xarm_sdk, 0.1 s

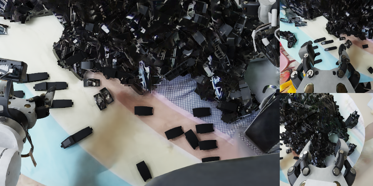R 540 -234 259, 78 13 -61, 16 -99 -1, 78. L 438 237 135, 73 -22 -65, -29 -96 0, 77. Camera 173 47 990, 25 -4 -97, -15 -99 0
right.set_servo_cartesian([540.5, -234.0, 258.7, -179.3, -52.7, 8.8])
right.set_gripper_position(551)
left.set_servo_cartesian([438.1, 237.3, 135.5, 179.9, -49.3, -16.6])
left.set_gripper_position(544)

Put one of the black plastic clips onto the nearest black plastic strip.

right.set_servo_cartesian([515.9, -213.8, 240.8, -180.2, -50.5, 11.6])
right.set_gripper_position(349)
left.set_servo_cartesian([421.8, 231.6, 120.2, 180.1, -45.0, -24.2])
left.set_gripper_position(258)
